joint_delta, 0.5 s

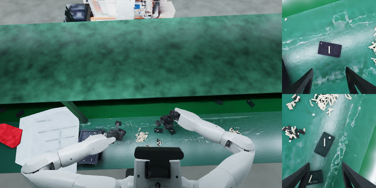R joints -53 -51 80 106 -3 -27 63, 454 -92 87, -12 34 -93, 93 36 1, 58. L joints 44 77 -84 -129 103 27 -47, 387 259 89, 37 -9 -92, -24 -97 0, 59. Camera 54 49 1387, 47 3 -88, 1 -100 -2

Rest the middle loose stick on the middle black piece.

R504496498502492508500502 L500500500500500500500501
